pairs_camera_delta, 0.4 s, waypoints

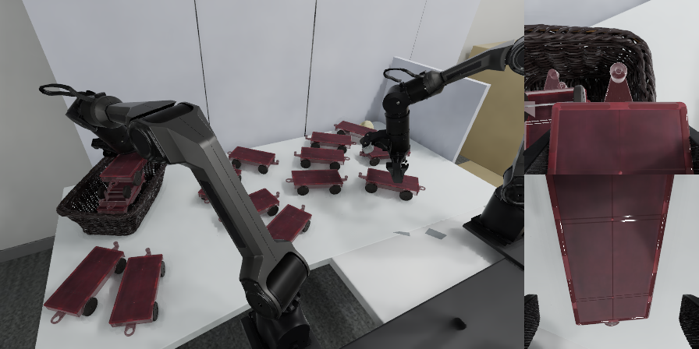R 405 -16 847, 28 79 55, 39 -62 69, 95. L -333 -53 773, 4 34 94, 100 1 -4, 73. Camera 569, 0 -81 -58

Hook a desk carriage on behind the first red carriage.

R: position x=+0 y=+0 z=+0 grip=-1 | L: position x=+63 y=-11 z=-3 rotation rx=+0.9 ry=+3.8 rz=+3.9 grip=-12
